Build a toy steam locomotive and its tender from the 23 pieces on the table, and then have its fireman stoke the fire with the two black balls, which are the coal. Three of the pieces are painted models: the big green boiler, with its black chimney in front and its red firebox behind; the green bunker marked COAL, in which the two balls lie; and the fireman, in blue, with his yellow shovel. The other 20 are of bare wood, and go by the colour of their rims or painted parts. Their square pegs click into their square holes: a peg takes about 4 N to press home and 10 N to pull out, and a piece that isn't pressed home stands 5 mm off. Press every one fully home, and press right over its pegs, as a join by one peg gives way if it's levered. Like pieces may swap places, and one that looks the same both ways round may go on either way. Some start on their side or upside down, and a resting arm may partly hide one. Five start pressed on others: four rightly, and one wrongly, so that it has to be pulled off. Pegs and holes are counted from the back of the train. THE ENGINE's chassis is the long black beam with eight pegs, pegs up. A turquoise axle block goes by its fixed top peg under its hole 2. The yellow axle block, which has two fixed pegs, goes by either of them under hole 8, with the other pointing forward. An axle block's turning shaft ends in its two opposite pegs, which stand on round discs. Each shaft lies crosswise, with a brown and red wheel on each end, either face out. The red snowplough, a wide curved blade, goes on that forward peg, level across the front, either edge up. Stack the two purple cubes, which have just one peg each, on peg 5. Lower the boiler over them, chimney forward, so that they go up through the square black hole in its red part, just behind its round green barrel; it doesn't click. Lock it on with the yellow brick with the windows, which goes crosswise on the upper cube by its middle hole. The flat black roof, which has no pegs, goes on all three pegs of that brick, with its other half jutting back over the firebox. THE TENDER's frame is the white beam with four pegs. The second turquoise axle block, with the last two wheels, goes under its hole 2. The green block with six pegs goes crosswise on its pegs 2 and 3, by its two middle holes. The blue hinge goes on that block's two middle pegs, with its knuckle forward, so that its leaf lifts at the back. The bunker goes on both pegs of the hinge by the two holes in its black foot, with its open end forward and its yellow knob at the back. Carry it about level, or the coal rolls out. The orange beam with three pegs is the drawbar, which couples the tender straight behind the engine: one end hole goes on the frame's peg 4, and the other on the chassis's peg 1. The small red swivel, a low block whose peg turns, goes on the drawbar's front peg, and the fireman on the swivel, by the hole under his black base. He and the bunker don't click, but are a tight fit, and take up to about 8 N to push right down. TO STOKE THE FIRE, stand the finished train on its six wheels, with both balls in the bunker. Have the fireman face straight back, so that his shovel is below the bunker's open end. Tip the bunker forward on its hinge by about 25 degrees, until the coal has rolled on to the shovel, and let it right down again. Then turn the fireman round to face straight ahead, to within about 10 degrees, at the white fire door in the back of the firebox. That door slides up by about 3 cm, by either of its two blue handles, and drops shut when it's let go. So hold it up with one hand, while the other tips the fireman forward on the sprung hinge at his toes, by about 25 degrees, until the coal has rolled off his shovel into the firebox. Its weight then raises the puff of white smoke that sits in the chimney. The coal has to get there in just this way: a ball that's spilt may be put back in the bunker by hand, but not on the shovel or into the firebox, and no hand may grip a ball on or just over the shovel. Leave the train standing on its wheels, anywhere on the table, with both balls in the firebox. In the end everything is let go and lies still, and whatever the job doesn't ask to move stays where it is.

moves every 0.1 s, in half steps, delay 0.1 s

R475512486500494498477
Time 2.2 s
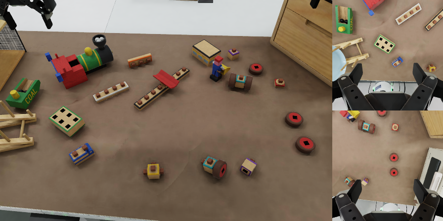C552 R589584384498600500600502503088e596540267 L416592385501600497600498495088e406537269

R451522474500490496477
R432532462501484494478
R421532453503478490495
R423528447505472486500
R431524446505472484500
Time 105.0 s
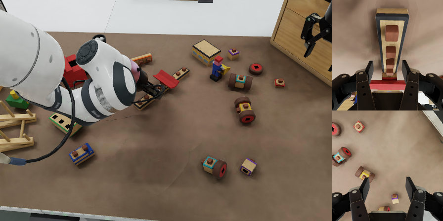C552 R592615375500600500561500421065e597537255 L486671405540583538429502571054e418550304

L510508523508500499500
L510508523508500499500
L510506521508500499460
L510506521508500499460
L510508519506500497460
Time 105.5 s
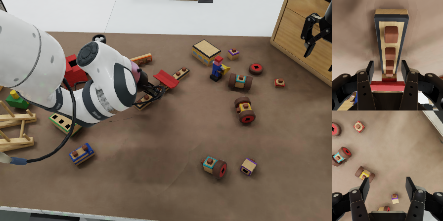C552 R592615375500600500562500421065e597537255 L486672405540583539429501571044e418551305

L507508515502500498464
L503508510500500500469
L501508506500500500469
L498508500500500500469
L498508498
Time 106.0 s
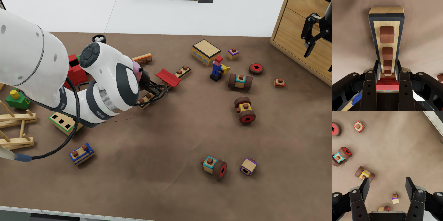C552 R592615375500600500562500421065e597537255 L487672408541582541429500571031e417552307

L498508496
L496508496
L496508496
L496508496
L496508496
L496508496
L496508496
L496508496
L496508496
L496508496
L496508496
L496508496
L496508496
L496508496
L496508496
L496508496
R473506511502492502500 L496508496
R446512521502484502500 L496508496
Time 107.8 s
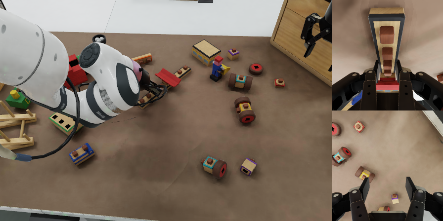C552 R592615375500600500562500421065e597537255 L487672408541581541429500571031e417552307

R432514528504482504500 L496508496
R419518542505472506500 L498508496
R414520550507464505500 L496508496
R428518551505466508500 L496508496
R423516555505464508500 L496508496
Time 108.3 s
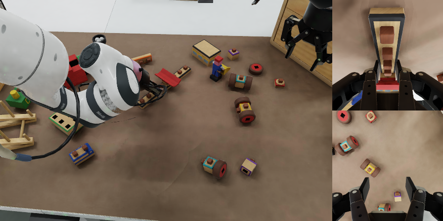C552 R580617377500600502571502430065e596538257 L487672408541581541429500571031e417552307

R419512560505462510500 L496508496
R423510557505466510500 L496508496
R415508558505464510500 L496508496
R407508561505462510500 L496508496
R413508558505466512500 L496508496
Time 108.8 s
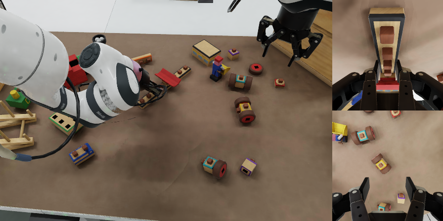C552 R567618383499600505584504446065e593539262 L487672408541581541429500571031e417552307

R407510561505464512500 L496508496
R405510561507462511500 L496508496
R411510558505464510500 L498508496
R405510559505464510500 L496508496
R403510561507462509500 L498508496
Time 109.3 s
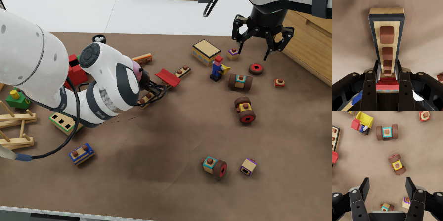C552 R552619389496600508594507465065e590541269 L487672408541581541429500571031e417552307

R411510560507466509500 L496508496
R409512561507464509500 L496508496
R407514563507462507500 L496508496
R415514558507464507500 L496508496
R411516560509462505500 L496508496
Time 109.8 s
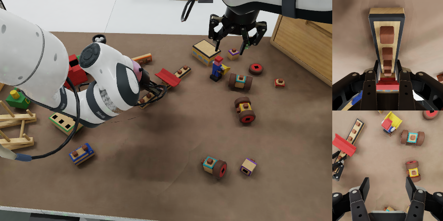C552 R537620395491599510599510486065e587544276 L487672408541581541429500571031e417552307

R409520563509460505500 L498508496
R423518559508464503500 L496508496
R421522562510462503500 L496508496
R418526566512460503500 L496508496
R431522559510466501500 L496508496
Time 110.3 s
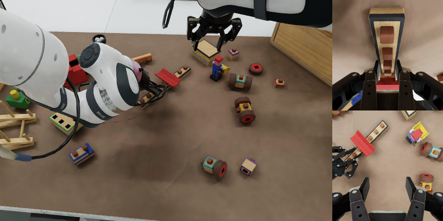C552 R523622401487598513599512508065e583548284 L487672408541581541429500571031e417552307

R427528559510462501500 L496508496
R421534560512458501500 L496508496
R439528554510466501500 L496508496
R437538554512464501500 L496508496
R433544556514460501500 L498508496
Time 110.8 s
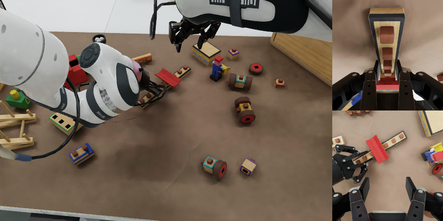C552 R511627407485598515595510530065e579554291 L487672408541581541429500571031e417552307

R431554557516454501500 L496508496
R429564555516450501500 L496508496
R437574552518448500500 L496508496
R444580549518448500500 L496508496
R460584542516458501500 L496508496
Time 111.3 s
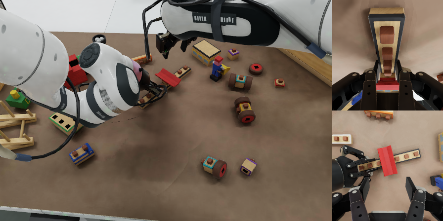C552 R499636412481596519583506555065e575560297 L487672408541581541429500571031e417552307

R471578537512466501500 L496508496
R483570530510474501500 L496508496
R488558525508480501500 L496508496
R494544521508486501500 L496508496
R497536516506490501500 L496508496
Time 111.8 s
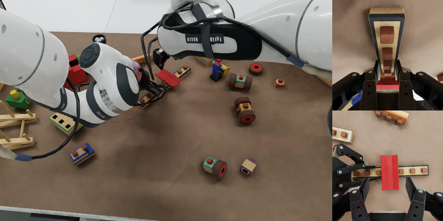C552 R494648415478595521572501569065e573565302 L487672408541581541429500571031e417552307

R499534514504494502500 L496508496
R501532512 L496508496
R503534510 L496508496
R503534510 L496508496
R503534510 L496508496
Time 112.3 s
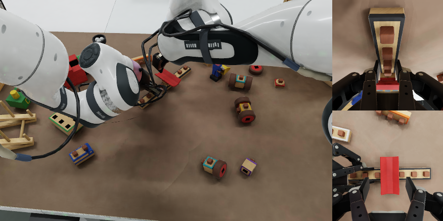C552 R494652416478595521571501570065e573567303 L487672408541581541429500571031e417552307

R505532512 L496508496
R505526512 L496508496
R505520512 L496508496
R505516512 L496508496
R505514512 L496508496
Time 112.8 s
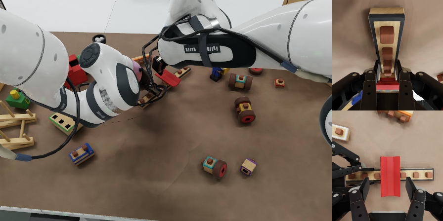C552 R494655416478595521571501571065e573568303 L487672408541581541429500571031e417552307

R507512509 L498508496
R505510506 L496508496
R502506504 L496508496
L496508496
L498508496
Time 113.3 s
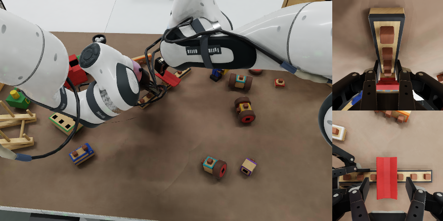C552 R495657417477595522570500571065e573568304 L487672408541581541429500571031e417552307

R498496498 L496508496
R498496498 L496508496
R498496498 L498508496
L496508496
L496508496
L498508496
L496508496
R502514500 L496508496
R502528500 L498508496
R502534500500500498500 L498508496
R502540500 L496508496
R502540502 L496508496
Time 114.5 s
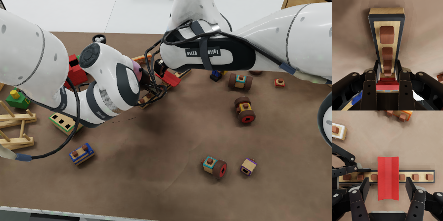C552 R494659417477595522570500572065e573569305 L487672408541581541429500571031e417552307

R500536504 L498508496
R502534504 L498508496
R502526504 L496508496
R502524504 L498508496
R502522504 L496508496
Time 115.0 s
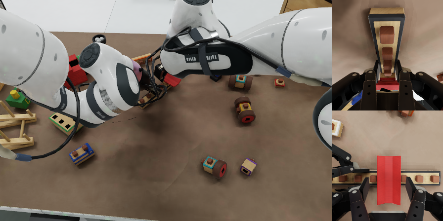C552 R494663417477595521569501572065e573571306 L487672408541581541429500571031e417552307

R502522504 L498508496
R504524504 L498508496
R504522504 L496508496
R504518504 L496508496
R502514504 L496508496
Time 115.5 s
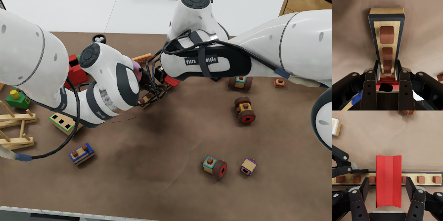C552 R494665417477595521569501572065e573571306 L487672408541581541429500571031e417552307

R502510504 L496508496
R502508502 L496508496
R500506500 L498508496
L498508496
L496508496
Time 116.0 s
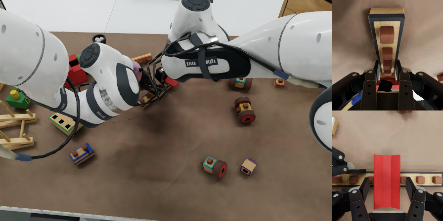C552 R494667417478595522569500572065e572572307 L487672408541581541429500571031e417552307

L496508496
L496508496
L496508496
L496508496
L496508496
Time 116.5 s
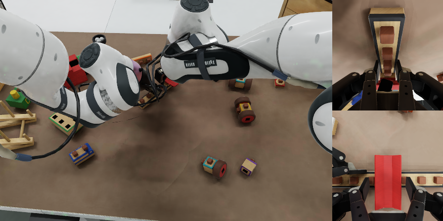C552 R494667417478595522570500572065e572572306 L487672408541581541429500571031e417552307

R500498500500500500460 L496508496
R500498500500500500460 L496508496
R500498500500498500460 L498508496
R500498500500498500460 L498508496
R500500500498498500460 L495508494
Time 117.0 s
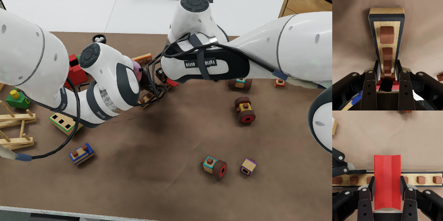C552 R494667417478595522570500571044e572572306 L487672408541581541429500571031e417552307

R500500500498500500460 L495508494
R500500500498498500460 L495508494
L495508494
L495508494
L495508494
L495508494
L495508494
L495508494
L495508494
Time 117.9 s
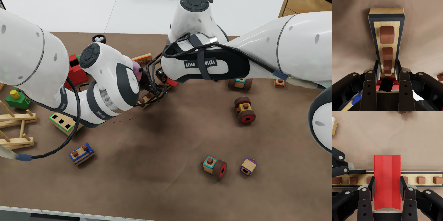C552 R494667417478595522570499572044e572572306 L487672408541581541429500571031e417552307

L495508494
L495508494
L495508494
L495508494
L495508494
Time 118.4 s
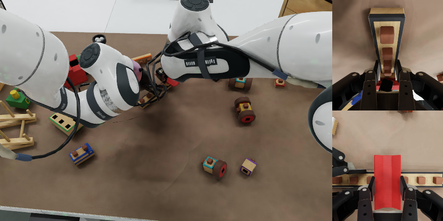C552 R494667417478595521569500572044e572572307 L487672408541581541429500571031e417552307

L495508494
L495508494
L495508494
L495508494
L495508494
R500498500 L498508498
R500496500 L500510500
R500492500498500502490 L500514500
R500486500496500502490 L500520500
R500482500494500499490 L500524498
R498478498491500495490 L498528498
R494474497499500488490 L496528498
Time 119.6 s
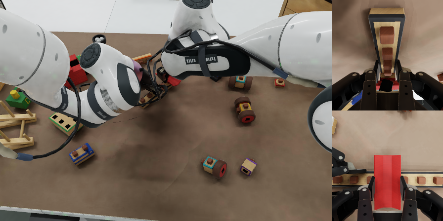C552 R495667418478596519569502572044e572573307 L488672408541581542429500571031e417553308

R490470497505500486490 L492528497
R489468495515500491490 L490528497
R489464495522500496490 L490528497
R491464495521502508490 L492528497
R495464492518504516490 L493528495
